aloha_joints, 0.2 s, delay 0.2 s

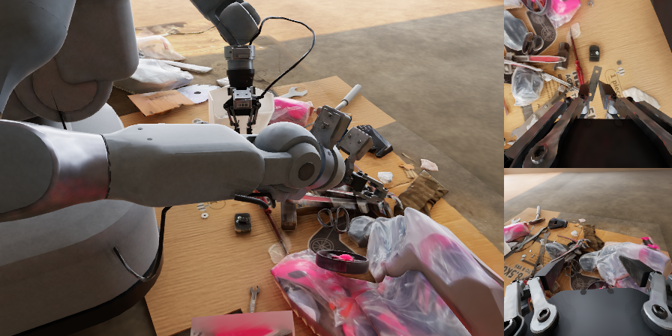R joints -95 54 39 107 28 -20 -14, 417 -326 220, 78 24 -59, 28 -96 -2, 101. L joints 3 -55 74 -96 -18 26 39, 303 -14 145, -14 -39 -91, -93 36 -2, 17. Camera -64 -801 718, 36 72 -59, 90 -44 1
[0.047, -0.955, 1.297, -1.672, -0.318, 0.455, 0.672, 0.17, -1.658, 0.946, 0.677, 1.862, 0.490, -0.343, -0.251, 1.00]

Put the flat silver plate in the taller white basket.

[-0.015, -0.853, 1.319, -1.715, -0.289, 0.427, 0.725, 0.00, -1.658, 0.946, 0.677, 1.862, 0.490, -0.343, -0.251, 1.00]
